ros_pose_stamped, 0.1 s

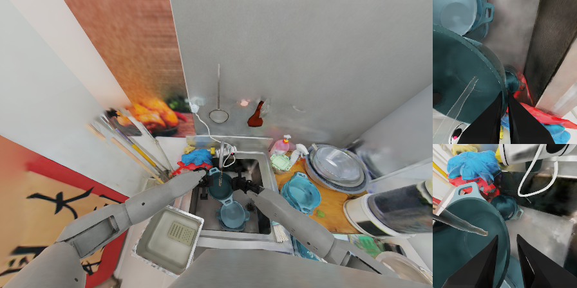R 481 -46 284, 55 45 -71, 38 -88 -27, 33. L 450 119 287, 12 -10 -99, 0 99 -10, 9. Base. Camera 161 57 1092, 62 0 -79, 1 -100 0
right_pose: {position: {x: 0.4809, y: -0.0461, z: 0.2842}, orientation: {x: -0.913, y: -0.137, z: -0.329, w: 0.198}}
right_gripper: {position: 0.0335}
left_pose: {position: {x: 0.4502, y: 0.1191, z: 0.2873}, orientation: {x: -0.003, y: 0.997, z: -0.050, w: 0.060}}
left_gripper: {position: 0.0094}
base: {forward: 0.0000, left: 0.0000, turn_left: 0.000}

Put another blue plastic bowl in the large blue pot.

right_pose: {position: {x: 0.4843, y: -0.0441, z: 0.2807}, orientation: {x: -0.913, y: -0.138, z: -0.328, w: 0.198}}
right_gripper: {position: 0.0333}
left_pose: {position: {x: 0.4504, y: 0.1190, z: 0.2874}, orientation: {x: -0.003, y: 0.997, z: -0.051, w: 0.060}}
left_gripper: {position: 0.0000}
